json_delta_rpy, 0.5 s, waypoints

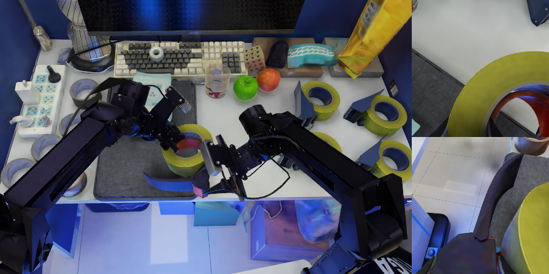R 277 -104 139, -11 81 -58, 99 10 -4, 44. L 419 -64 142, 16 -69 -71, -90 -40 19, 29. Camera -14 -3 858, 49 -15 -86, -20 -98 6

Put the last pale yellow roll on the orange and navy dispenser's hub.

{"right": {"position": {"x": -0.2, "y": -0.2, "z": -0.3}, "rotation": {"roll": -0.2, "pitch": 0.1, "yaw": 0.0}, "grip": 0.00}, "left": {"position": {"x": -2.0, "y": -3.3, "z": -1.2}, "rotation": {"roll": 4.7, "pitch": -5.1, "yaw": 0.1}, "grip": 0.00}}
